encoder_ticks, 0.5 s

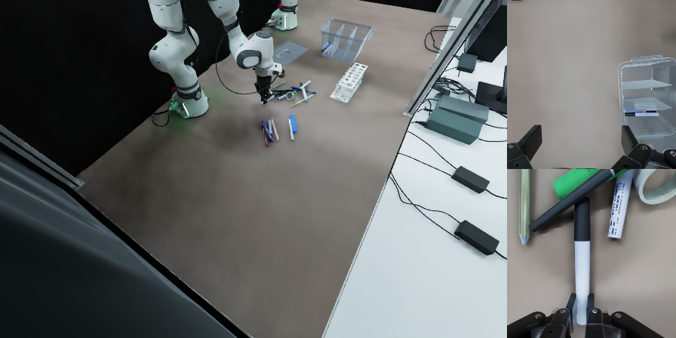R joints 4 9 29 -158 -19 164 -23, 303 -296 20, -1 -2 -100, 95 -30 -1, 15. L joints 5 -1 -9 -90 4 88 1, 550 524 478, -1 7 -100, -7 -99 -7, 88. Camera 854 -1146 862, -34 44 -83, 83 55 -6
2093,2150,2381,252,1832,3915,1785,15,2106,2038,1951,1029,2096,3054,2061,88

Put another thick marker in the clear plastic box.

2179,2170,2411,455,1805,3480,1883,0,2106,2038,1951,1029,2096,3054,2061,88
